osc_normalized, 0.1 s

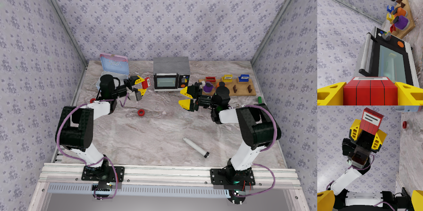R 323 -67 191, 16 99 2, -3 2 -100, 77. L 391 125 200, 45 -89 -11, -46 -12 -88, 46. Camera -167 13 906, 53 4 -85, 3 -100 -2

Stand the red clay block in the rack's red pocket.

[0.000, 0.000, 0.000, 0.000, 0.000, 0.000, -0.68, -0.046, -0.060, -0.001, 0.014, -0.076, -0.080, 0.27]
